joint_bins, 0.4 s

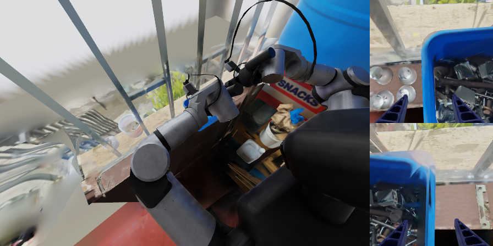R joints -80 -75 49 -106 -78 74 -44, 508 -214 194, 57 14 -81, 14 -99 -7, 49. L joints -106 43 -70 -98 69 86 3, 486 8 191, 59 -3 -80, 4 -100 6, 49. Camera 157 239 733, 44 -26 -86, -51 -86 -1

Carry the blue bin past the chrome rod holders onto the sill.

117 121 120 124 115 141 128 198 117 131 136 124 139 140 126 198
